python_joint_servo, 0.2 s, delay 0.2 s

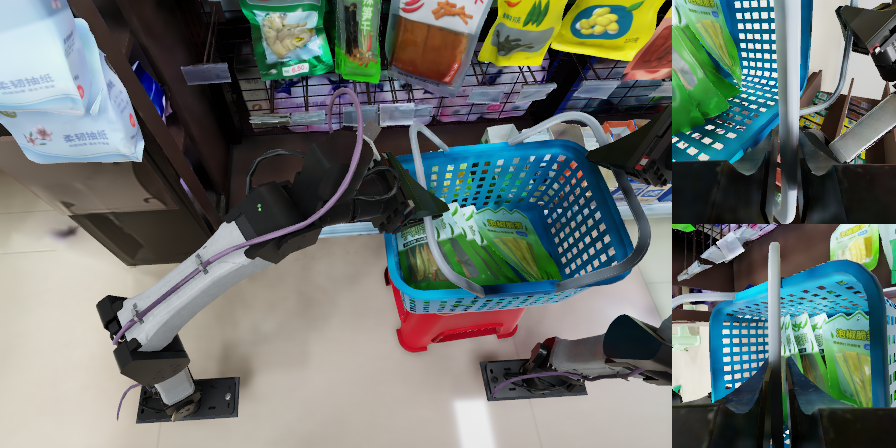R joints -29 83 121 -84 -47 14, 279 -378 564, 76 42 -49, -5 -72 -69, 9. L joints -61 105 124 -40 8 -79, 203 -109 561, 33 -87 -36, 0 -38 93, 14. Camera -81 45 1072, 46 -1 -89, -6 -100 -2
right.servo_j([-0.512, 1.454, 2.106, -1.471, -0.829, 0.243])
right.gripper.move(0.009)
left.servo_j([-1.056, 1.825, 2.156, -0.701, 0.145, -1.384])
left.gripper.move(0.014)

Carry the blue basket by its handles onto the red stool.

right.servo_j([-0.681, 1.469, 1.961, -1.377, -0.922, -0.006])
right.gripper.move(0.000)
left.servo_j([-1.101, 1.841, 2.176, -0.611, 0.089, -1.401])
left.gripper.move(0.000)
